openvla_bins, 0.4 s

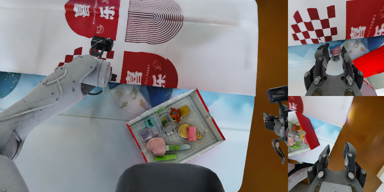R 401 56 1104, -11 -31 94, 98 -21 4, 46. L -136 -69 1238, 5 0 100, 98 20 -4, 35. Camera 1287, 0 -19 -98

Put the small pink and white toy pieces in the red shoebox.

128 128 128 128 128 128 97 167 154 76 114 146 175 0
